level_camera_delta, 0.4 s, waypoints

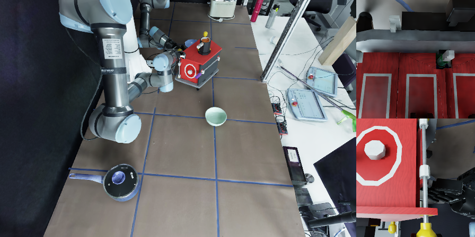R 15 742 1026, 32 40 86, -94 0 35, 28. L 62 866 1133, 76 26 -60, 62 0 78, 17. Camera 1024, 1 82 57, 100 -1 0

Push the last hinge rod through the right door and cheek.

R499505501500500500472 L500500500500500501483
